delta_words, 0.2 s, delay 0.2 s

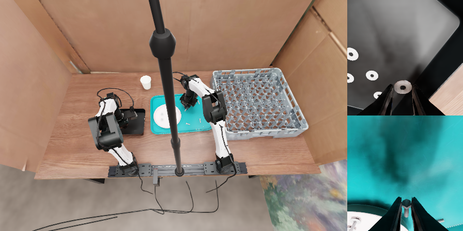R 74 950 588, -9 99 -11, 85 1 -53, 10. L -323 923 443, 5 100 -4, 51 -6 -86, 20. Camera 989, -1 87 49, 100 2 0

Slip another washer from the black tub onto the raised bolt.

R left 9 up 45 near 16 tipnear 3 cw 7 tipleft 14 close 10 L right 49 up 49 away 14 tipaway 5 cw 2 tipright 5 close 11
